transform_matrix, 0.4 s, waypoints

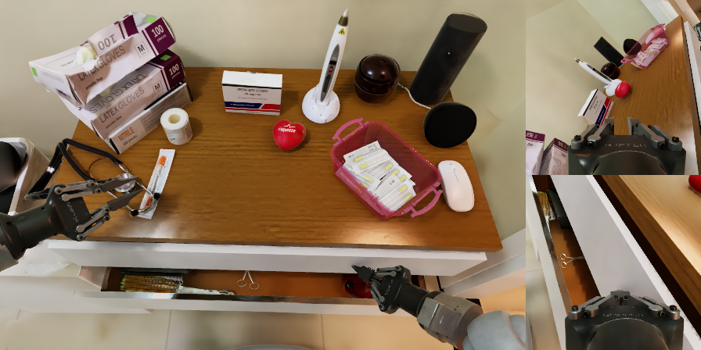R 301 -163 -108, 56 50 -66, 82 -43 38, 0. L 375 249 122, 58 -77 -27, -65 -24 -72, 21. Camera 113 38 627, 49 0 -87, 1 -100 1
right matrix: 0.094 0.820 0.564 0.301 0.751 -0.430 0.500 -0.163 0.653 0.377 -0.657 -0.108; gripper: 0.000
left matrix: -0.484 -0.652 0.583 0.375 -0.594 -0.244 -0.766 0.249 0.642 -0.718 -0.269 0.122; gripper: 0.021

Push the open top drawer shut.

right matrix: 0.092 0.817 0.570 0.322 0.752 -0.432 0.498 -0.164 0.653 0.383 -0.654 -0.107
left matrix: -0.498 -0.650 0.575 0.378 -0.607 -0.212 -0.766 0.237 0.619 -0.730 -0.289 0.121; gripper: 0.020
